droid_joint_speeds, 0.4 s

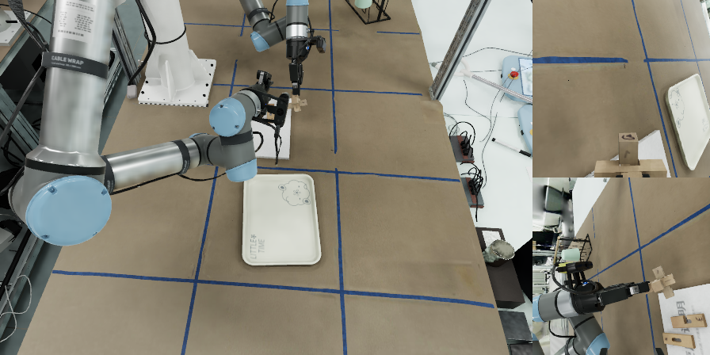R joints 43 -99 107 6 117 107, 363 -315 261, 24 84 -49, -14 -47 -87, 46. L joints -29 -144 -57 -166 -115 -80, 452 -141 106, 4 -77 -64, -24 -63 74, 20. Camera 409 -1138 998, -4 57 -82, 100 6 0

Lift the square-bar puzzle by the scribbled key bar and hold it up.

[-0.05, 0.14, 0.05, -0.32, -0.01, 1.20, 0.48, 0.00, 0.11, -0.03, -0.34, 0.01, 1.14, 1.00]
